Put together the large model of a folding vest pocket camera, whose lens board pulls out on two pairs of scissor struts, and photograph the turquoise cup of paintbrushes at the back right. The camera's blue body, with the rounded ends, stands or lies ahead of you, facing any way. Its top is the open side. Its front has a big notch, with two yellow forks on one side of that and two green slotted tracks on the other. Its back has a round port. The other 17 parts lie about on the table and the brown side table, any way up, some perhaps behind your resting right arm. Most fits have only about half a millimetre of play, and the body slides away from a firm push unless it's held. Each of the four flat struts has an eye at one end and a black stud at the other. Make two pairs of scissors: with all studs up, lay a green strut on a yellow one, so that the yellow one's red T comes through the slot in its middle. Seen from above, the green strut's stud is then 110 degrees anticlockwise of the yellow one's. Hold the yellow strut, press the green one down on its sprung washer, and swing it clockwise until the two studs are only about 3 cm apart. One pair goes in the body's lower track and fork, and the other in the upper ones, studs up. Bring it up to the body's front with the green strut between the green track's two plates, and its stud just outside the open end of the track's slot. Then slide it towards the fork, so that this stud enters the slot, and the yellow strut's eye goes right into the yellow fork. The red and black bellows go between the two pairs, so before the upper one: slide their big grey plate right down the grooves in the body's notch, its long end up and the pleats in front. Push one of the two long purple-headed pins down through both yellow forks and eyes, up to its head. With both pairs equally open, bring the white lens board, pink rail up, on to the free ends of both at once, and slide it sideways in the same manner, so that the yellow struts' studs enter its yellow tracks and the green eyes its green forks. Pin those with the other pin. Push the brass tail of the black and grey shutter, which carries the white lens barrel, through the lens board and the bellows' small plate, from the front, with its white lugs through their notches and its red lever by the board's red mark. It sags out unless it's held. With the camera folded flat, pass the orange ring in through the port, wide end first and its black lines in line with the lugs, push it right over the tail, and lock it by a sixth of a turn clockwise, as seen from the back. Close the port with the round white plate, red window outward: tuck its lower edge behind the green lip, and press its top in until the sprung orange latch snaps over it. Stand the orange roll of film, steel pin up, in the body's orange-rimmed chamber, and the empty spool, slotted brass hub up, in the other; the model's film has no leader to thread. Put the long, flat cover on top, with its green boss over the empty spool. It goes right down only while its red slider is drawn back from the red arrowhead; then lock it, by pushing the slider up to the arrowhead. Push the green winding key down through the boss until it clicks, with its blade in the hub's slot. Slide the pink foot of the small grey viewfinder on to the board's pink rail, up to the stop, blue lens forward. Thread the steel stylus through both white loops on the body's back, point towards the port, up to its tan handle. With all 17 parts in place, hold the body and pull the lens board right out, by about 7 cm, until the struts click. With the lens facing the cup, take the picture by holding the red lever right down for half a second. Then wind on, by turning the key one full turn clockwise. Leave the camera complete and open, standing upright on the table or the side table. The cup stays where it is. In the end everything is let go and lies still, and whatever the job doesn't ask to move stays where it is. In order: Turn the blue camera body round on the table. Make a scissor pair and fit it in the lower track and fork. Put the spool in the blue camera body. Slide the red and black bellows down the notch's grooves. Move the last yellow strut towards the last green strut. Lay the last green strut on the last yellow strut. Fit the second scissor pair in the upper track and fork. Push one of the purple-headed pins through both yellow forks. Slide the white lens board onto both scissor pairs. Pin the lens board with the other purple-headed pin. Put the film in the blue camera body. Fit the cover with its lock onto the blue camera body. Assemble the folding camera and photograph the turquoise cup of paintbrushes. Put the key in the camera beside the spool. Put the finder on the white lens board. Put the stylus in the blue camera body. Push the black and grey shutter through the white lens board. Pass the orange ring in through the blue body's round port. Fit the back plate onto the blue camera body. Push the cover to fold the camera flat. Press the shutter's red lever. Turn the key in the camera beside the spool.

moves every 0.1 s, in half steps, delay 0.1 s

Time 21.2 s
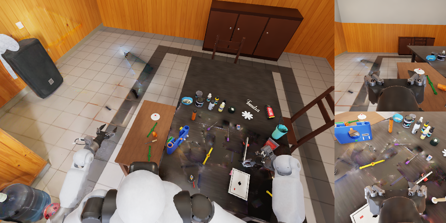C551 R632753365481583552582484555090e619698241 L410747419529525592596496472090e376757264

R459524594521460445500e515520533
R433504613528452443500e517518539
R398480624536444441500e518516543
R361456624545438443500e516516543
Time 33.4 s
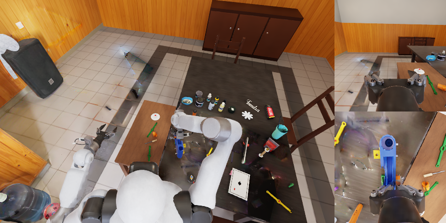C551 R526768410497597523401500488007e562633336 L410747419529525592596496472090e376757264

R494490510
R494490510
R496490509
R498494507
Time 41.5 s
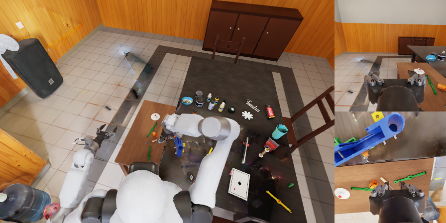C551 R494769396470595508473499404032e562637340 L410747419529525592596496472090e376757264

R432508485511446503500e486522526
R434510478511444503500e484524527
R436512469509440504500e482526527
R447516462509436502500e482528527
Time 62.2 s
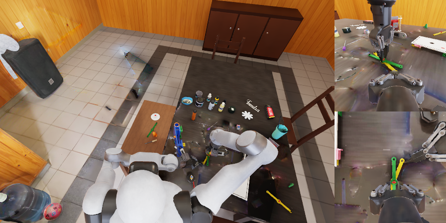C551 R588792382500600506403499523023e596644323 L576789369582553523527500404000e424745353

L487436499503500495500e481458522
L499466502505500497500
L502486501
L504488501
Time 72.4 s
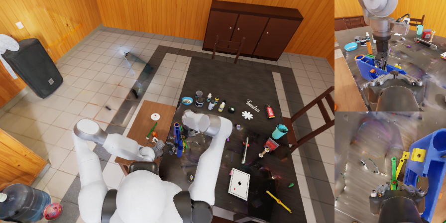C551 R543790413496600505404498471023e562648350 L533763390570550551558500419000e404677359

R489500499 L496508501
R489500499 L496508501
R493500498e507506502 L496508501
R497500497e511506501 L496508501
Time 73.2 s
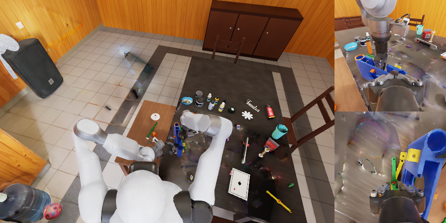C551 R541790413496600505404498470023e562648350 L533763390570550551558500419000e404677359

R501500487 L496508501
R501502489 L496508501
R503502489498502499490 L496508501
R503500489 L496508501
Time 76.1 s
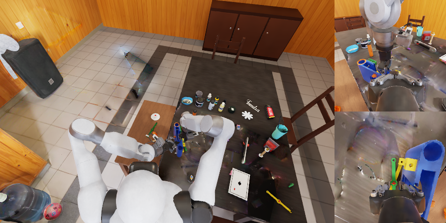C551 R541790408497600503404498471031e563647348 L532756390570551551559500419000e402672357

R500460506
R502426506
R500442508
R498480507
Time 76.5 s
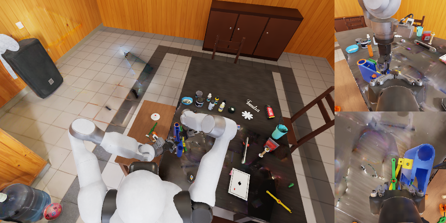C551 R542781409498600504404499471032e564643345 L532756390570551551559500419000e402672357

hold
hold
hold
R520490513504504501500e509496494
R581466541514518496500e531486475
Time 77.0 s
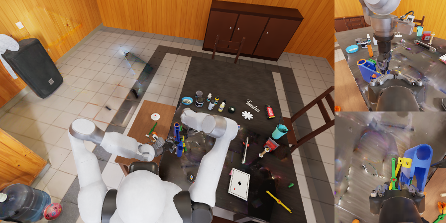C551 R542781408497600503404498471032e565642343 L533756390570551551559500419000e402672357

R670434573527536493500e560476451
R749406581537550490500e583472429
R813390558539562490500e600476407
R701430525523540494500e563488440
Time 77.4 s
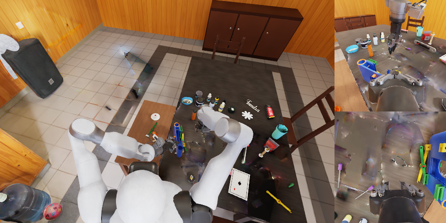C551 R579768420505598521400506498032e576638334 L533756390570551551559500419000e402672357

R720434494525544493500e567494431
R786430455531558492500e588502402
R730452454521546494500e569506426
R700476428516544498500e560516430
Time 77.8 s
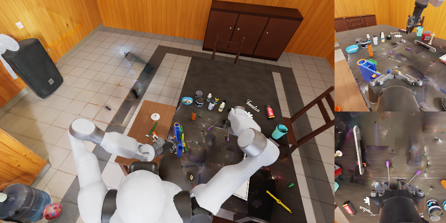C551 R628755417520592534406508533032e593638317 L533756390570551551559500419000e402672357

R736486392520554497500e576528412
R684500406514540496500e557526433
R637518406510534499500e545528445
R642526394510538499500e550536437
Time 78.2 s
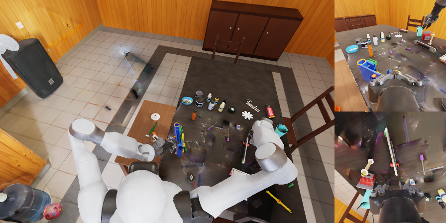C551 R665754400531588536420504559032e604643304 L533756390570551551559500419000e402672357

R640550374505538503500e551544441
R576530426504522501500e528526466
R533504475504510499500e510508485
R508498498
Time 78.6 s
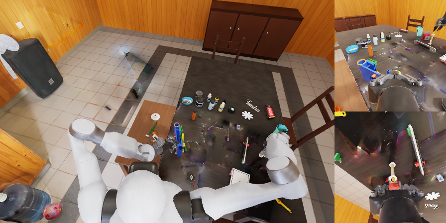C551 R685761382537587532433501574032e612648295 L533756390570551551559500419000e402672357

R504498501
R504498501
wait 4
R502504501500500500496
R505510503
R505512505499502498500
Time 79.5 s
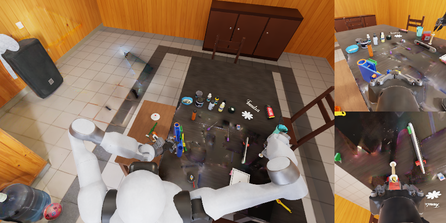C551 R686761382537587532434501575031e612649295 L533756390570551551559500419000e402672357

R503510505
R503508505
R505510503
R505508503
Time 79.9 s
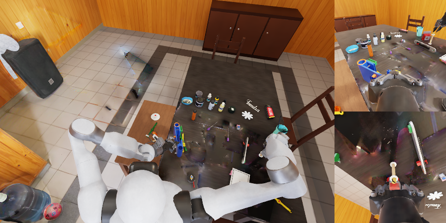C551 R687763382538587532434501576029e613651296 L533756390570551551559500419000e402672357

R503508503
R505506505
R505508505e498502515
R505508505e498502515
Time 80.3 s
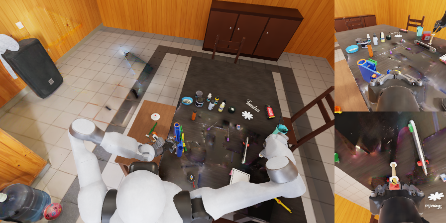C551 R688765383538587532435501576029e613652297 L533756390570551551559500419000e402672357

R505506503
R505506505
R503508503
R503508503
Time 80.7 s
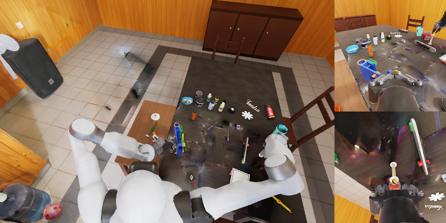C551 R688767384538587532435501576029e613652299 L533756390570551551559500419000e402672357

R503504503
R503502503
hold
hold
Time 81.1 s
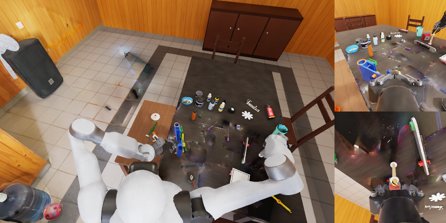C551 R689768384538587532435501576029e614653300 L533756390570551551559500419000e402672357

hold
R501500502500502500472
R501500502500502500472
R501500502500500500482
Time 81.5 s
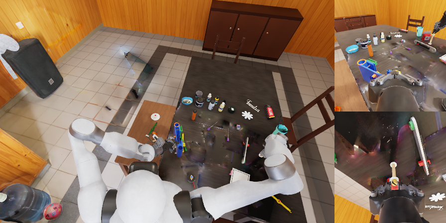C551 R689768384538587532435501576017e614653300 L533756390570551551559500419000e402672357

R500500500500500500486
R500500500500500500486
R500500500500500500486
R500466500
R500430500
R501440504
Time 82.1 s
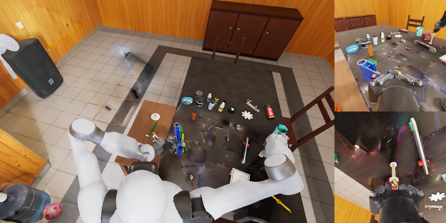C551 R689764384538587531435501576016e613652299 L533756390570551551559500419000e402672357

R502478501
R498504494
R497502497
R498502499
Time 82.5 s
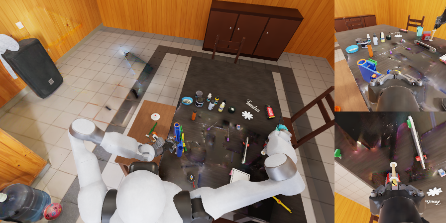C551 R689759384539587532435501576016e611649298 L533756390570551551559500419000e402672357

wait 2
L461534548503486512500e501506502
L378594632505462536500e503514505
L348612646505456542500e506516507
L412562581502476522500e503510505
L478518518500496506500
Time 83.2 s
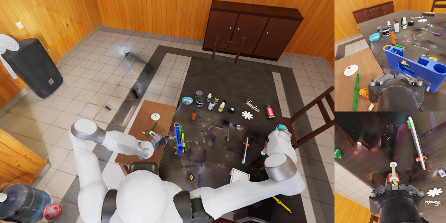C551 R689759384539587532435501576016e611649298 L512770410547560565573515433000e402674358

hold
hold
L498504501
L498504501
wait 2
R492478492
R481456484
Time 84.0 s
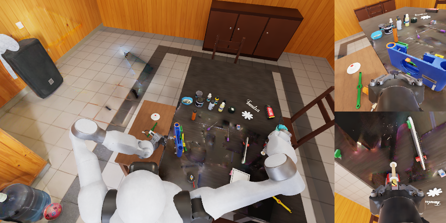C551 R688758384538587532435501576016e611648298 L511771411545561565573516434000e402674358

R476442481
R476448479
R486472485
R494490493e490488501
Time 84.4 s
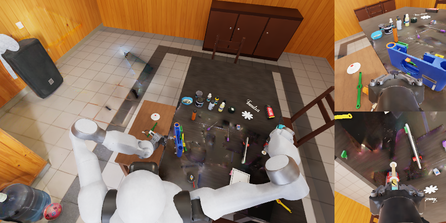C551 R684748381539587532435501576016e607642293 L511771411545561565573517434000e402674358

R499502496e495496505
hold
R483500515502494501490e499500498
R429498554505476503490e497494497
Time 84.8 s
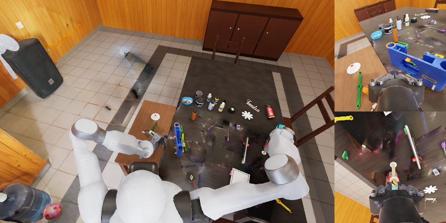C551 R683748381538587532434501575016e606640293 L511771411545561565573517434000e402674358

R351490601508454506490e490488492
R268478632508432508490e485482490
R198464632511412510490e482478486
R298478574506444507490e487486491
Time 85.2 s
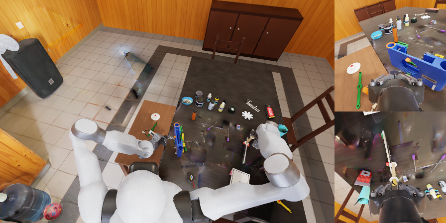C551 R649745401520586547411495546016e604638292 L511771411545561565573517434000e402674358

R276474547505440505490e487484489
R191462528506410500490e481480484
R260466514505434503490e484482488
R274474475502434499490e486486487
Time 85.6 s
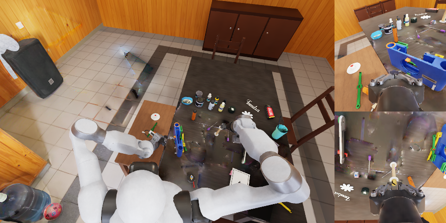C551 R599738411491584554400492496016e601635289 L511772411545561565573517434000e402674358

R230476433502412491490e483484484
R296482442501438496490e484486488
R339494423498444494490e487488489
R335498399499434488490e486488487
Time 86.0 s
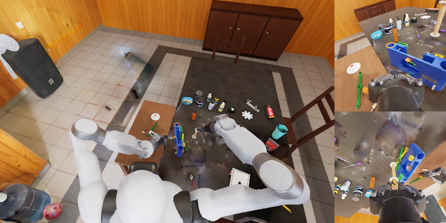C551 R557735401471584545413496451016e598632287 L511772411545561565573517434000e402674358

R340500387499436488490e484486486
R410506425498462492490e492492492
R465504468499484496490e497496497
R492502492
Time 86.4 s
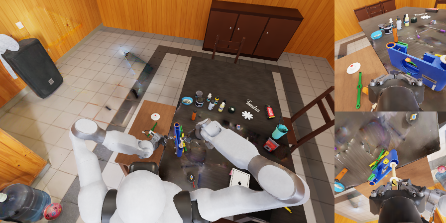C551 R533735384463587533434501425016e596630285 L511772411545561565573517434000e402674358

R499502498
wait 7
R501506498
R501514496
R501516496e482486503
R499510498e478482502
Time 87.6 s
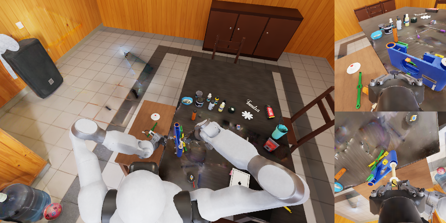C551 R533736383463587533435501424016e596630285 L511772411545561565573517434000e402674358

R502504499
hold
hold
R500502500e487490499
Re484488500
